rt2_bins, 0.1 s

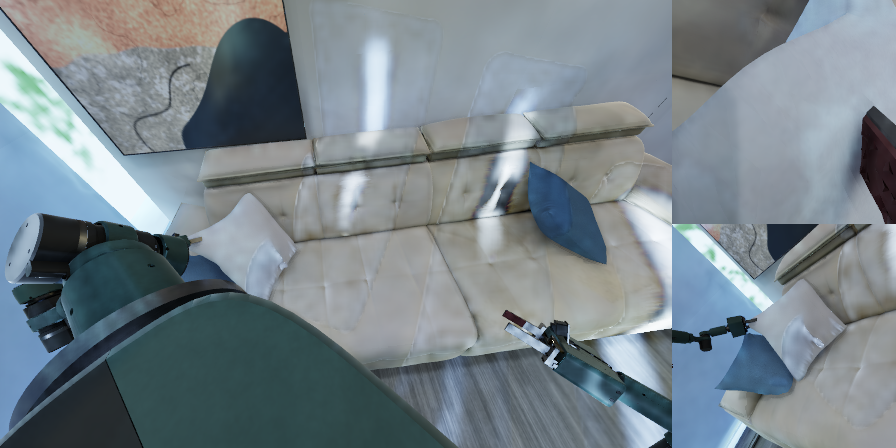R 505 -119 480, 5 100 -4, 73 -6 -68, 85. L 198 900 293, 81 17 -55, 52 -64 57, 43. Base. Head 40 49. Camera 150 38 1015, 49 46 -74, 64 -77 -7

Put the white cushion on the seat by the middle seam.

0 128 128 128 128 128 128 1 128 118 135 126 124 126 255 128 128 128 128 128
